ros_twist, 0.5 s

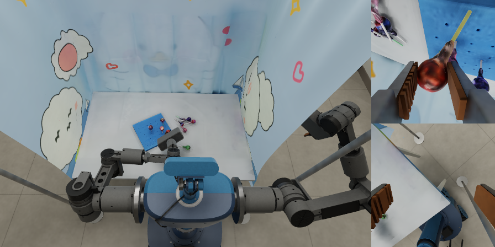R 300 -494 382, 30 1 -95, -67 -71 -22, 68. L 424 103 96, 70 14 -70, -44 85 -28, 23. Camera -174 26 1229, 50 -2 -86, 0 -100 2

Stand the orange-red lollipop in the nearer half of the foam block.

right_twist: {linear: {x: 0.000, y: 0.000, z: 0.000}, angular: {x: 0.00, y: 0.00, z: 0.00}}
right_gripper: {position: 0.068}
left_twist: {linear: {x: 0.006, y: -0.001, z: -0.001}, angular: {x: -0.05, y: -0.24, z: 0.17}}
left_gripper: {position: 0.010}
